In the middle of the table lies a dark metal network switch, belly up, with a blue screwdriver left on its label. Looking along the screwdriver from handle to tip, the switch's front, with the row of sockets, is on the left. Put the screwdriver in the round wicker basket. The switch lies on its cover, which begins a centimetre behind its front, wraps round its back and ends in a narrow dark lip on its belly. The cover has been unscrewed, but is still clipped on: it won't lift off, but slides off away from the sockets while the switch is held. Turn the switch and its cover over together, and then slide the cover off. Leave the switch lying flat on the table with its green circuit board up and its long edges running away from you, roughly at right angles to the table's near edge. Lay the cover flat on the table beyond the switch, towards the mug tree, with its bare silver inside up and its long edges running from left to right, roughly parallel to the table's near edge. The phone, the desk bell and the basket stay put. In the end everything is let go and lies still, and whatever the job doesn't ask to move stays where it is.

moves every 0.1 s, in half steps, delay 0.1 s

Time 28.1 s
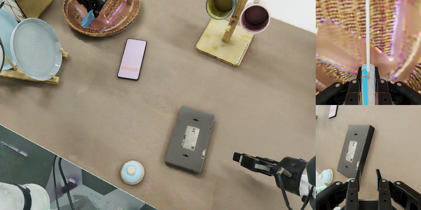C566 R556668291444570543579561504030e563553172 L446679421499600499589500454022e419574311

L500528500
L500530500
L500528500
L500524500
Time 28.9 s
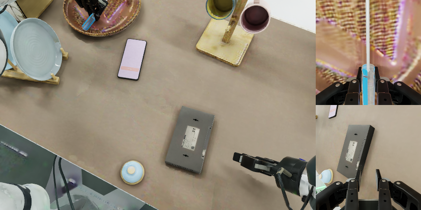C566 R556668291444570543579561504030e563553172 L446683421499600499589500454022e419575312

L500500500
hold
hold
hold
L500500500500500500514
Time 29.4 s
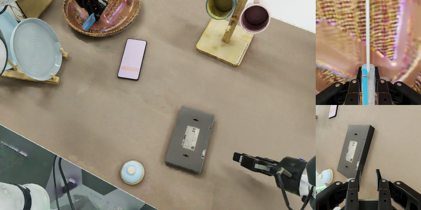C566 R556668291444570543579561504030e563553172 L446683421500600500589500454022e419575312

L500500500500500500514
L500500500500500500514
L500500500500500500508
hold
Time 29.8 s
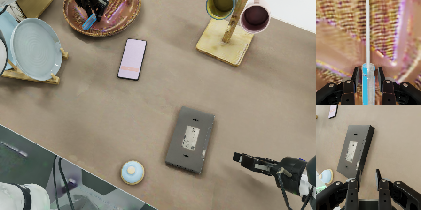C566 R556668291444570543579561504030e563553172 L446684421500600500589500454035e419575312

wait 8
L500468500
L500438500
L500410500
L497416495
L501412482
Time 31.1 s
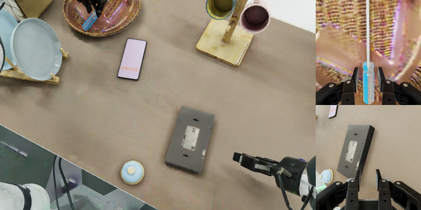C566 R556668291444570543579561504030e563553172 L447677422501600502589500454035e418574311

L504412472496500501500
L508406465494500498500
L507426469
L517442449495498496500
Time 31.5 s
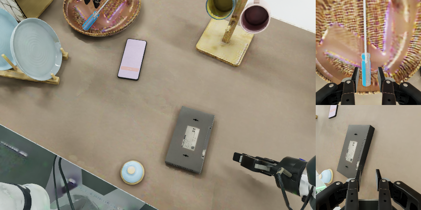C566 R556668291444570543579561504030e563553172 L448666421502600502588499453035e417570307

L529458431496498493500
L539468411495498490500
L530478419496498493500
L529482415496498493500
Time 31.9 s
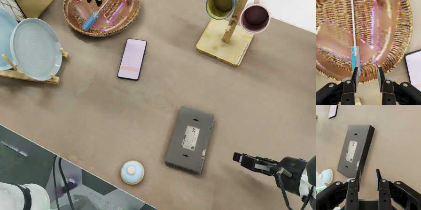C566 R556668291444570543579561504030e563553172 L454659413507600500588494452035e415566300

L533488410498496491500
L539490403499496489500
L530494419500496492500
L531492415501494490500
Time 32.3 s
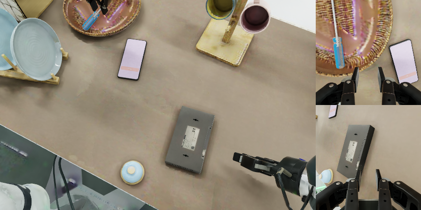C566 R556668291444570543579561504030e563553172 L459658404512599499587489451035e414562294

L534492412501494490500
L539492403500494487500
L530492419500494492500
L531490417501494490500
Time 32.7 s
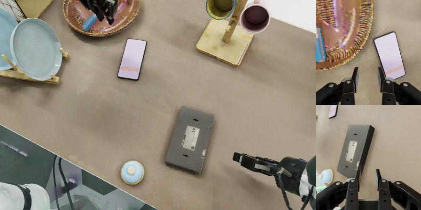C566 R556668291444570543579561504030e563553172 L465658393518598499586484451035e412559286

L533490416499494489500
L540492408500494487500
L531492424501494490500
R495504503501498502500 L534494420501494488500
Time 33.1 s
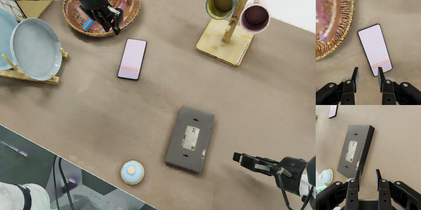C566 R556668291444570543579561504030e563553172 L470657383524597498585479452035e410557278

R489506507501498504500 L535494417500494485500
R486510511502498507500 L542494408501496484500
R488512513503498505500 L531494424500496487500
R485516516504498507500 L531496422500498485500
